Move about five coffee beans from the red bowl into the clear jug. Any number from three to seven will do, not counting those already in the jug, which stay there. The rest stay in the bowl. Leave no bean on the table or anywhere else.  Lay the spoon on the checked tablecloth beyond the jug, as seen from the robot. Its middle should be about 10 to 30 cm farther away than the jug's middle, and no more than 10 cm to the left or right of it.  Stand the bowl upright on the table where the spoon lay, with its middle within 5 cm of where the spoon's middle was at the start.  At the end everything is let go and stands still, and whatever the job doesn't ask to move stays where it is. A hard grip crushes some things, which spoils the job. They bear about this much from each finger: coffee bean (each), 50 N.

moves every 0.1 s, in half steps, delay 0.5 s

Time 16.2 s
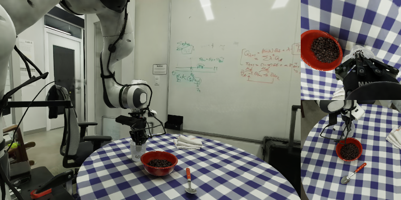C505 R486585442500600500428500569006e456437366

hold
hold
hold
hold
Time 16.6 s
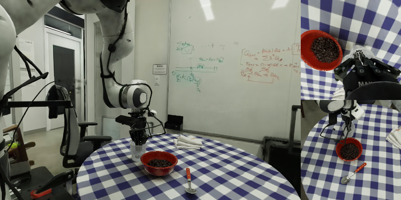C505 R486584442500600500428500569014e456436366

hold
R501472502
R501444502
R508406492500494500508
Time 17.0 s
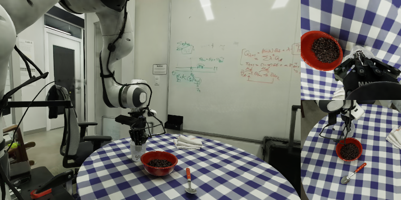C505 R486584442500600500428500569014e455436366

R511378479499490502508
R527398452497478503507
R542428431497468505500
R543464427497466505500
R547490421497462505500
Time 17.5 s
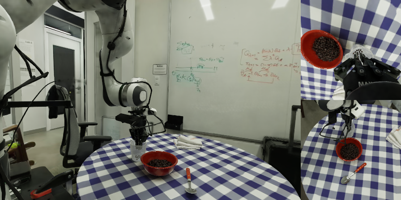C505 R487579443501600501428500569015e455433363

R546500424497460505500
R541500437499462504500
R546498438499460504500
R550496439501458502500
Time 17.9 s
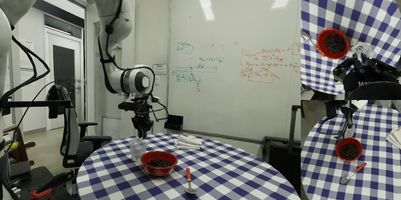C505 R492567438502600501422501563022e453426356

R546496446502462501500
R547508444502462501500
R546518446502462501500
R543526451502464501500
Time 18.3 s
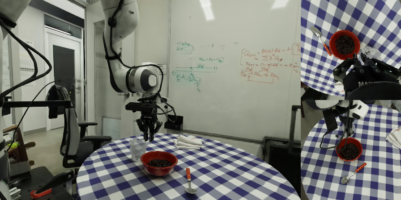C505 R500566427501600499413501549022e456423350

R529520470502472501500
R519528485502480501500
R512536497503484503500
R509542502503486503500
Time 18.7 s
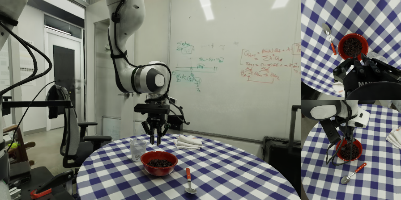C505 R508567416500600499405501532022e460422346

R511544503503488503500
R514542505502490501500
R514534507502490501500
R515530509502492501500
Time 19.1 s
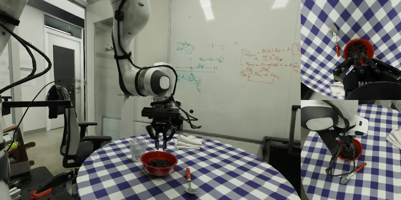C505 R512569410501600498403501522022e462423344

R515530510502492501500
R515532510504494501500
R515534510502494501500
R517530510502494501500
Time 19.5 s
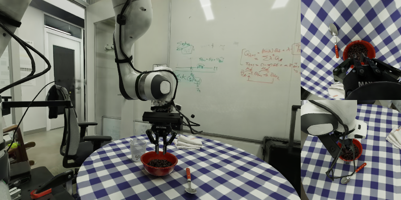C505 R512573409500600498402501520022e464424345

R517524510
R518518512
R520514511
R520514511
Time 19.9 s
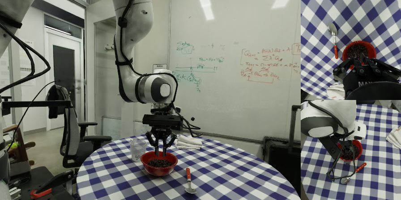C505 R512576409500600499402500518022e465425345

R517514510
R510512508
R504508507
R499502504
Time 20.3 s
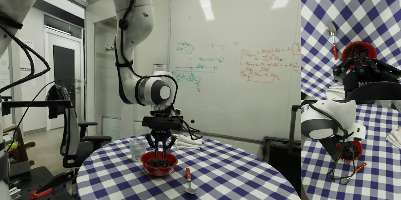C505 R512577409500600499402500518022e466427346

R497498503
R496496501
R496496499
R496496499
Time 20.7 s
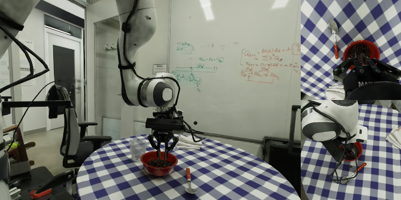C505 R514579410500600499401500516022e468428347

R496496499
R496496499
R496496499
R496496499
R496496499
R496496499
R498496499
R498496499
R497496497
R496512491
R493526483
R493530483
R498536486
R503540489
R507542494
R507542496
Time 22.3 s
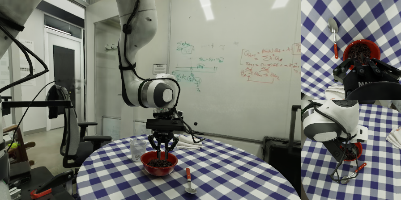C505 R513580410499600500401500515022e468429347

R508542498
R510536499
R511534501
R511532503
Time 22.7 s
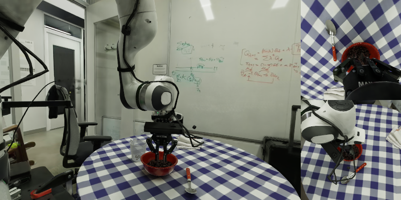C505 R512582408499600500401499516022e469429347

R514530505
R514528505
R514526505
R516522506
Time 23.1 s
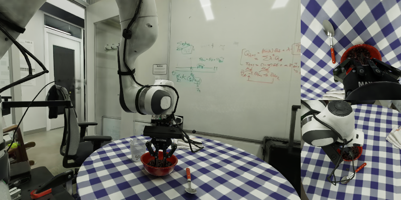C505 R511586407499600500401499516022e470431348

R516520506
R516520506
R516520504
R514518505
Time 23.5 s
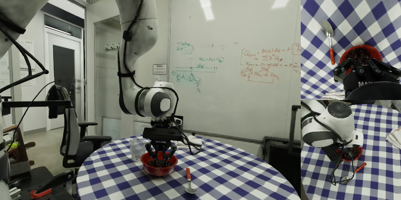C505 R511587407498600500401498516022e471432349

R509514504
R505508503
hold
hold
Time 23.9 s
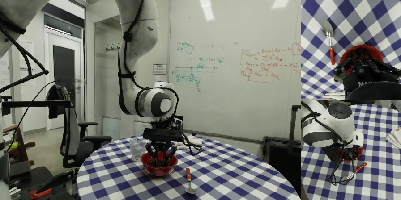C505 R512588407499600500401499516022e471432349

hold
hold
R498502499500500500477
R498502499500498500477
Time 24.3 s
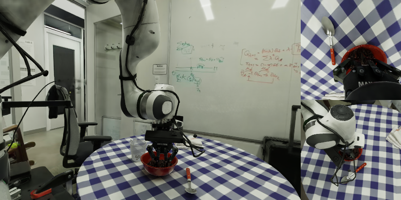C505 R513590408500600500401500515022e472434351

R499502498500498500479
R501502496500500500490
R501502496500500500494
R501502496500500500494
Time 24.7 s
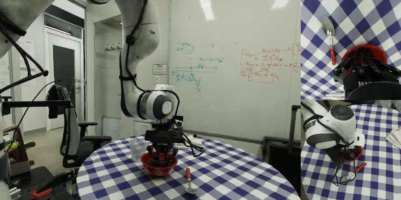C505 R513590408500600500401500516021e472434351

R499502496500500500494
R501502496
R499502496
R499502496
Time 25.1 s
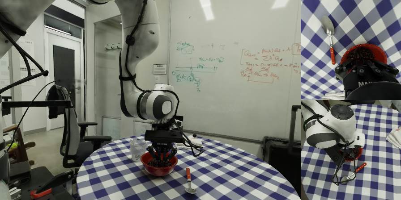C505 R513590408500600500401500515006e472434351

R499502496
R499502496
R499502496
R499502496
R499502496
R499502496
R499502496
R499502496
R499502496
R499502496
R499502496
R499502496
R499502496
R499502496
R499470496
R499438496
R493394504
R483352513
R459352532
R438370545
R421398554
R432432539
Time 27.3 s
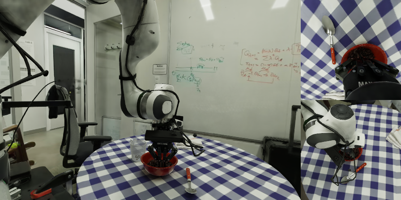C505 R514588408501600500401501516006e470432350

R429456544497502505494
R431468551497502505494
R424472564
R438472556
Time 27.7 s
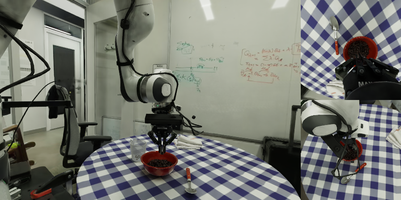C505 R512573414502600501401502515006e465426346

R438474564
R439478568
R434480578
R443482567
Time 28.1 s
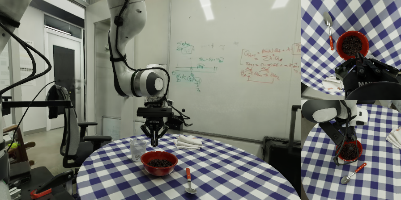C505 R503569422502600500401502515006e460424348

R448504561
R453526556
R456538553
R468528544
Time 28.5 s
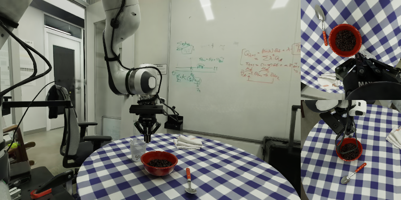C505 R496568429502600501401502515006e458424351

R482530532
R494526522
R498526517
R498522517
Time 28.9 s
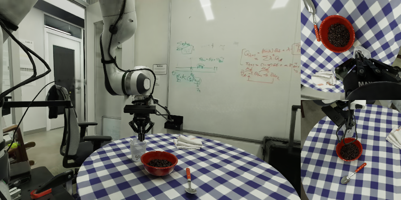C505 R488572438500600500401500515006e457428356

R496516518
R496506518
R496502518
R496500518
